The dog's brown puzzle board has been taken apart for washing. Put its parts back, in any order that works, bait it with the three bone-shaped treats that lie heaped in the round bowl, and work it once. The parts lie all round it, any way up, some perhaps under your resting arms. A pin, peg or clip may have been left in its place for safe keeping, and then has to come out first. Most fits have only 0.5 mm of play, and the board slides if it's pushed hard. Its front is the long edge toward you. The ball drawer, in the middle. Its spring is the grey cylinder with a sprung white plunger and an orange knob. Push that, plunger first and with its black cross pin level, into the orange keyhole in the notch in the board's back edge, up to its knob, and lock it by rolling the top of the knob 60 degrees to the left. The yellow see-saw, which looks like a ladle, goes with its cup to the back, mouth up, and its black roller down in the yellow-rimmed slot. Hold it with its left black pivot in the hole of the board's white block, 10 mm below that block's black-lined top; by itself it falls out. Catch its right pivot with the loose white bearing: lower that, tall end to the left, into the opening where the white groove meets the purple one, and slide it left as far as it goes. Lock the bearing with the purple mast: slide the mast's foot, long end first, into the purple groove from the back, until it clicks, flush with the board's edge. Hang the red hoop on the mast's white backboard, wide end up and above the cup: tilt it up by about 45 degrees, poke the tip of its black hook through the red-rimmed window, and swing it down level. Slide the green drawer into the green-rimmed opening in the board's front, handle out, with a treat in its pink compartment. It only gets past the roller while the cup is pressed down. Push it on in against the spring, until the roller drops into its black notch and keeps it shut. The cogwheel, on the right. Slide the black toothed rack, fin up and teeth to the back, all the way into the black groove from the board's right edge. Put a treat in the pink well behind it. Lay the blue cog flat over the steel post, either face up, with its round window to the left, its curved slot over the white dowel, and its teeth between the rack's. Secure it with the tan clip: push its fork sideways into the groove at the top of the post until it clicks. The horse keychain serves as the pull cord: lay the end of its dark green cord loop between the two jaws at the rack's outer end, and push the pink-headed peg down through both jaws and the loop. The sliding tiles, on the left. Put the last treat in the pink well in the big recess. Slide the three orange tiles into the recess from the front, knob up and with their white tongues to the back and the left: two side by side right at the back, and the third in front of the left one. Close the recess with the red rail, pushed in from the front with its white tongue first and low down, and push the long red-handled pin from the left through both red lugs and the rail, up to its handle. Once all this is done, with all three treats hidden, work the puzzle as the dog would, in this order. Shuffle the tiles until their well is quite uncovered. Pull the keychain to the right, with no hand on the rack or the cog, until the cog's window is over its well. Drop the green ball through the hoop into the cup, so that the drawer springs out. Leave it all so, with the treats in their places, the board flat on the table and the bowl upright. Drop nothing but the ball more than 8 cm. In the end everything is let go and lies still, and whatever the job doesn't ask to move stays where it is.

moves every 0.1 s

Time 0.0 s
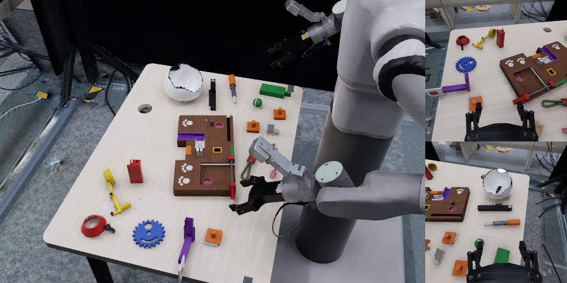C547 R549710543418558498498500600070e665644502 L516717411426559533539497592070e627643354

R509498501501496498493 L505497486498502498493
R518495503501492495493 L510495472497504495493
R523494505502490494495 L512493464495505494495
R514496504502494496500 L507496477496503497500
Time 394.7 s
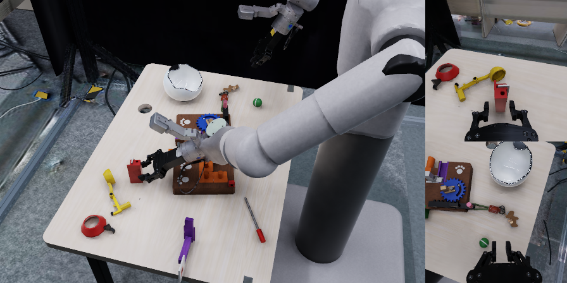C547 R534711538451587495490500600018e620604574 L450737446414550497496500600041e522653390

L497504502
L497504502
L497504502
L498503501500500500460
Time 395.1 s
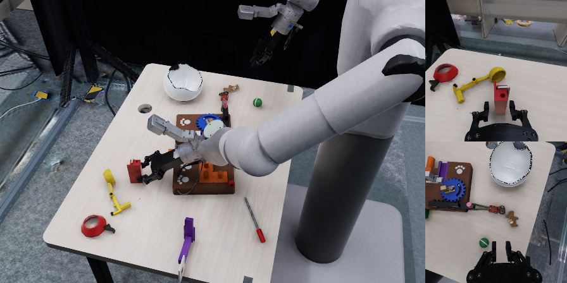C547 R534711538451587495490500600018e620604574 L449738446413550497496500600034e523653392

L500502502500500500460
L501501502500500500473
L501500502500501499481
L501500502500501499480
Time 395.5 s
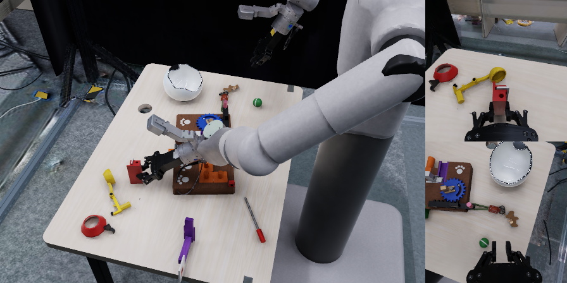C547 R534711538451587495490500600018e620604574 L448738446414550496496501600021e523653392

L501500502500500500480
L501500502
L501500502
hold
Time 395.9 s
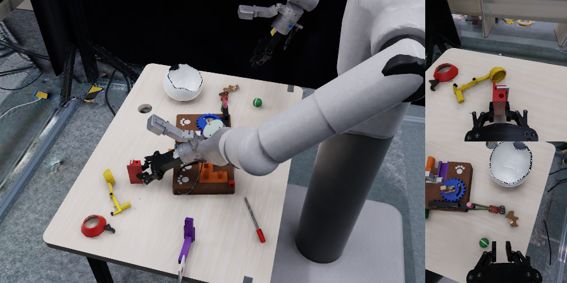C547 R534711538451587495490500600018e619604574 L448738447414550496496501600021e523653392

hold
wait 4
R493502487500499498495 L501492500501500499490
R486503474501498496495 L503484500
R480502464501496496500 L501478500502499499490
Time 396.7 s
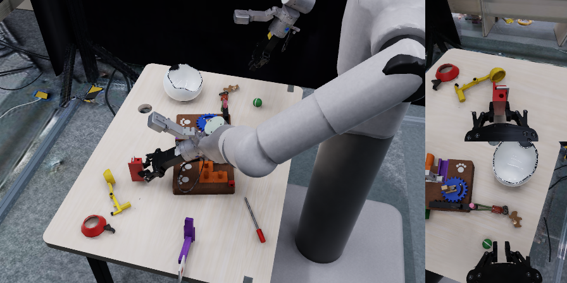C547 R532713534455589496490499600014e613606574 L450735447414551496496500600021e522652390

R480502461500496496500 L507483501504496496490
R480503461500496495500 L512488501507493493490
R480504464500496495500 L515491502508493492490
R480505464500496496494 L514491501508493493490
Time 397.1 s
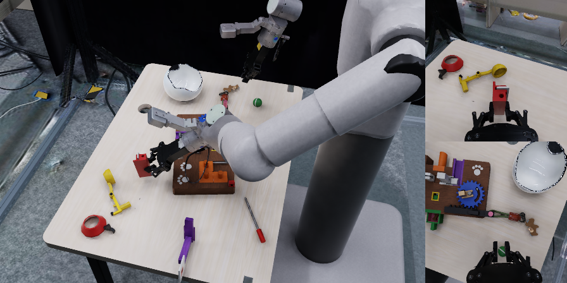C547 R525715521462592495486499599012e597613573 L455731447420560494487492599021e520649386

R480507464501496496494e462523489 L515492501508493493490
R481508464501496495500e464524486 L515493501508493492490
R485512463499497495500 L515493501508493492490
R485514463500497495500 L514492501508492493490
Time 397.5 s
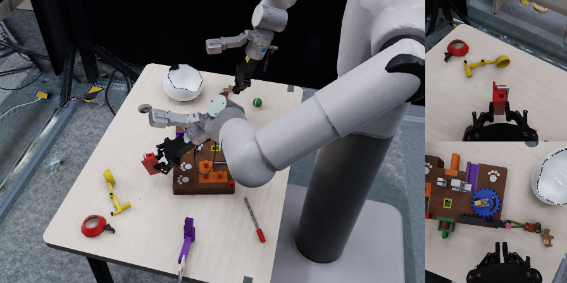C547 R518718508468595496483499598005e582620568 L462728447428569493475484596021e520648382

R485513465500497495500 L515493501508492493490
R484514464500496495495 L516494501508493492490
R484516466501497495495 L516493501508493492490
R485516466500497495500 L515493501508493493490
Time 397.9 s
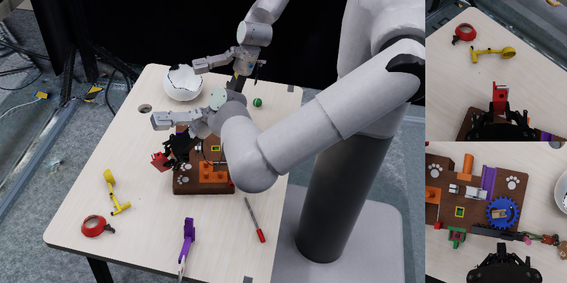C547 R512724497476597496479499598000e569627559 L468726447436577494464478590021e520648379

R485516466500497495500e475522471 L515494501508493493490
R485518467500498495500e478522469 L516495500508492492490
R488519465500498495500 L516494500508493492490e496492493
R488519466500497495500 L516495501508493492490e495491493
